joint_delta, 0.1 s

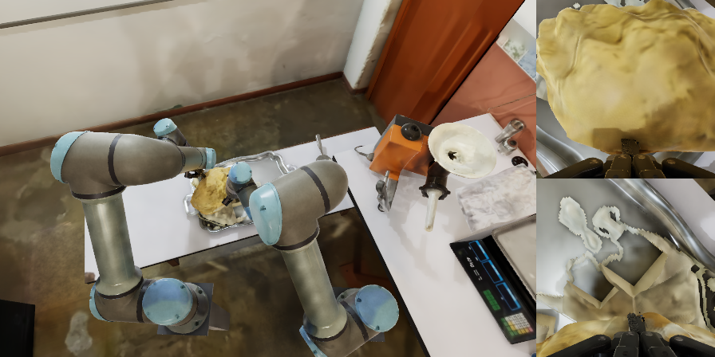R joints 121 -49 111 -166 -84 -25, 447 177 108, 13 21 -97, -84 54 0, 0. L joints 88 -53 109 -141 -107 -67, 544 313 117, -12 -29 -95, -91 41 -1, 0. Camera -87 11 1283, 47 1 -88, 3 -100 0

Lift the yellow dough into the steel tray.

R483493505494513465500 L489500507487491472500
